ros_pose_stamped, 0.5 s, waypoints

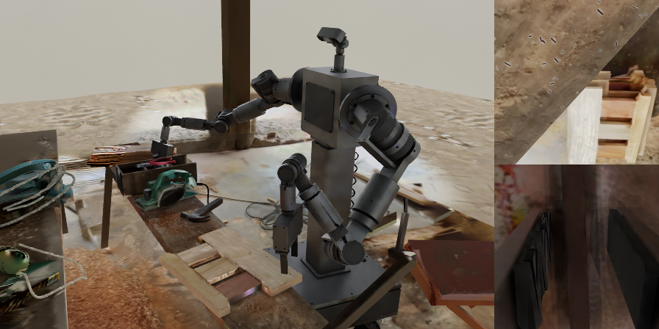R 609 -830 18, 25 11 -96, 42 -91 1, 25. L 408 548 177, -5 3 -100, -68 -73 1, 96. Camera 939 1617 935, -32 -88 -34, -94 34 0
right_pose: {position: {x: 0.6088, y: -0.8297, z: 0.0185}, orientation: {x: -0.967, y: -0.215, z: -0.137, w: 0.026}}
right_gripper: {position: 0.0249}
left_pose: {position: {x: 0.4080, y: 0.5479, z: 0.1773}, orientation: {x: -0.930, y: 0.366, z: 0.027, w: 0.004}}
left_gripper: {position: 0.0960}

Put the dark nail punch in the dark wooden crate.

right_pose: {position: {x: 0.6089, y: -0.8298, z: 0.0156}, orientation: {x: -0.966, y: -0.216, z: -0.138, w: 0.027}}
right_gripper: {position: 0.0000}
